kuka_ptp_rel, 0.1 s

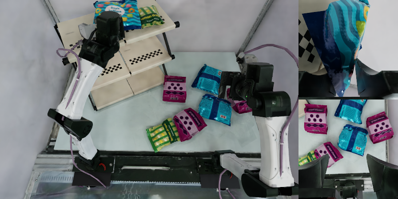R joints 5 60 91 -71 5 4, 236 -301 340, 76 -2 -64, -3 -100 0, 83. L joints -28 101 129 -44 -37 -99, 468 153 486, 95 20 -22, 22 3 97, 32. Camera -171 6 950, 51 3 -86, 2 -100 -2

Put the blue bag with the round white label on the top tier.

R: GRIP(83.9)
L: PTP_REL {A1 -0.06, A2 -1.07, A3 -3.59, A4 1.99, A5 -0.09, A6 0.52}
L: GRIP(0.0)
